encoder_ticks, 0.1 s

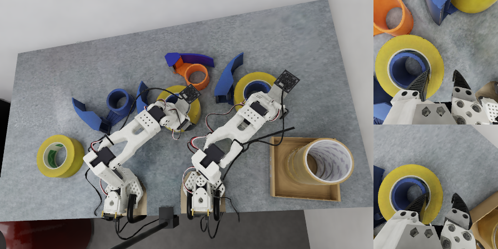R joints 42 7 17 35 -88, 188 -320 65, 39 -37 -84, -72 -69 -3, 42. L joints 42 16 1 57 -91, 172 -82 64, 21 -22 -95, -78 -62 -3, 42. Camera -19 -200 700, 26 18 -95, -4 -98 -19
2530,2131,2243,2442,1052,42,2530,2233,2054,2698,1017,42

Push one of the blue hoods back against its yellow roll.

2487,2119,2143,2589,1064,38,2480,2221,1971,2823,1020,43
